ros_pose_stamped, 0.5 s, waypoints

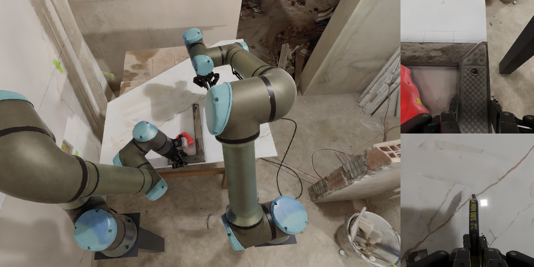R 648 -117 94, -4 -25 -97, -11 -96 25, 12. L 297 32 27, 1 -39 -92, -100 -2 0, 40. Camera -100 -31 961, 49 -2 -87, -7 -100 -2
right_pose: {position: {x: 0.6480, y: -0.1169, z: 0.0937}, orientation: {x: 0.990, y: -0.056, z: -0.015, w: 0.125}}
right_gripper: {position: 0.0123}
left_pose: {position: {x: 0.2970, y: 0.0317, z: 0.0267}, orientation: {x: 0.701, y: -0.684, z: 0.144, w: 0.140}}
left_gripper: {position: 0.0403}

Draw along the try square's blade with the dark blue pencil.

right_pose: {position: {x: 0.5864, y: -0.0733, z: 0.1078}, orientation: {x: 0.972, y: 0.184, z: -0.146, w: 0.029}}
right_gripper: {position: 0.0000}
left_pose: {position: {x: 0.2969, y: 0.0317, z: 0.0267}, orientation: {x: 0.701, y: -0.684, z: 0.145, w: 0.140}}
left_gripper: {position: 0.0004}
